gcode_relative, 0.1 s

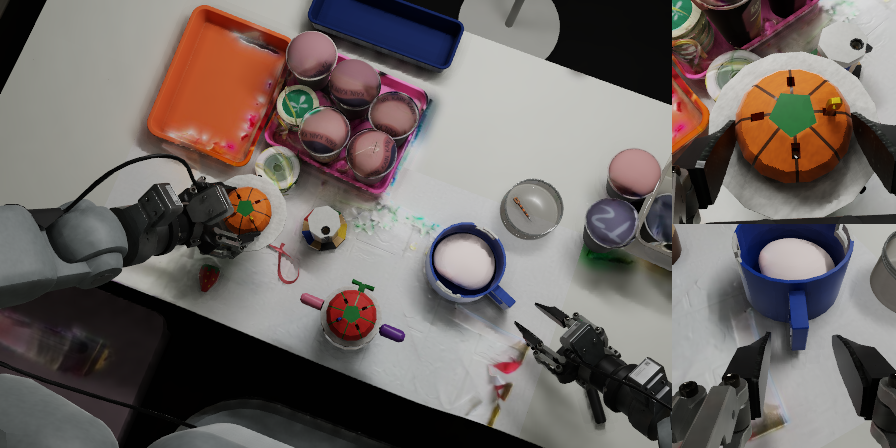R 348 -186 82, 34 68 -65, 89 -45 0, 42. L 337 260 117, 46 -38 -80, -64 -77 0, 72. Camera 141 41 1317, 19 7 -98, 36 -93 0

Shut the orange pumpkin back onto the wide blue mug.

T2 G91 G1 X2.8 Y-12.7 Z3.5 A0.1 B0.0 C-0.1 S31.0
